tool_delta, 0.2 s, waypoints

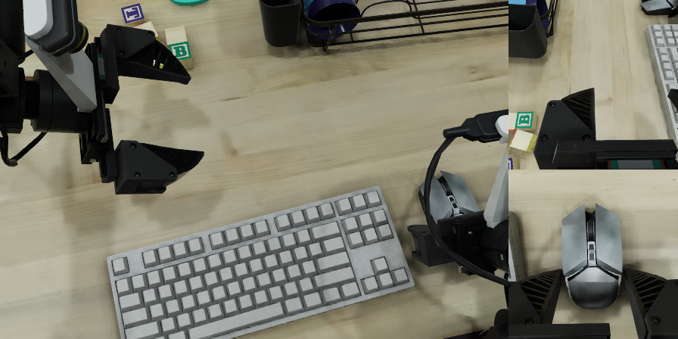R 262 640 159, -9 91 42, 98 0 20, 73. L -75 500 249, 85 50 16, 20 -1 -98, 93. Camera 660, 0 94 34, 100 0 0

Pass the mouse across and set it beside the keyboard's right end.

R500500500500500500501 L500500500500500500501
